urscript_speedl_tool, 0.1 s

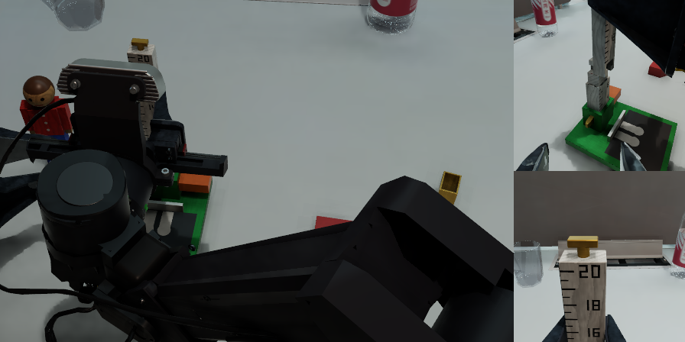R -102 458 465, 12 1 99, 99 0 -12, 22. L -204 525 442, 90 21 38, 39 0 -92, 44. Camera 623, 0 77 63, 100 0 0

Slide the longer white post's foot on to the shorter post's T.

speedl(in_tool([0.000, -0.003, 0.033, 0.00, 0.00, 0.00]), a=5) # right
rq_move(255) # right
speedl(in_tool([0.000, 0.000, 0.000, 0.00, 0.00, 0.00]), a=5) # left
rq_move(124) # left
